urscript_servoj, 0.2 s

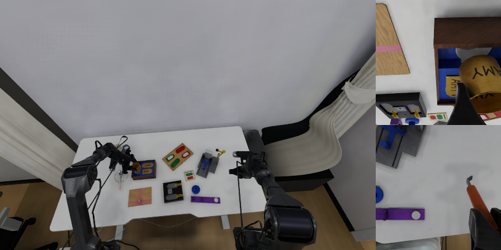R joints -10 82 -39 2 36 -4, 268 -340 232, 25 -2 -97, -11 -99 0, 12. L joints 4 136 -89 -29 52 -68, 429 233 98, -1 -40 -92, 100 0 -1, 44. Camera -44 -66 1058, 61 -4 -79, -9 -100 -2
servoj([-0.1747, 1.4375, -0.6834, 0.0319, 0.6318, -0.0612]) # right
rq_move(225) # right
servoj([0.0671, 2.3790, -1.5552, -0.5057, 0.9053, -1.1946]) # left
rq_move(144) # left

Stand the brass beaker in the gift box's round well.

rq_move(255) # right
servoj([0.0723, 2.4014, -1.5577, -0.5112, 0.8860, -1.1820]) # left
rq_move(255) # left
